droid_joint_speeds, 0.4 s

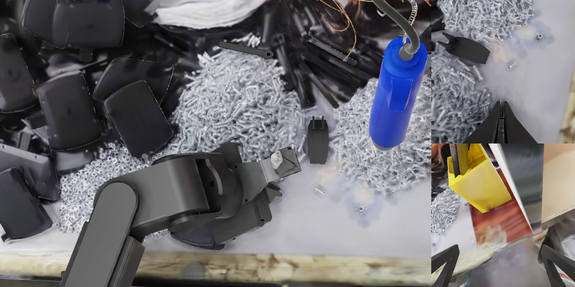R joints -8 -7 -10 -114 -8 -17 70, 441 -238 65, 77 -1 -63, -33 -86 -39, 99. L joints 49 -16 -38 54 39 -54 -56, 559 68 14, 18 -55 -81, -95 -30 0, 5. Camera 306 11 1139, 27 11 -96, 3 -99 -10

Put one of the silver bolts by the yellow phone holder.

[0.00, 0.00, 0.00, 0.00, 0.00, 0.00, 0.00, 0.01, 0.11, -0.01, 0.02, 0.02, 0.03, -0.02, -0.03, 1.00]
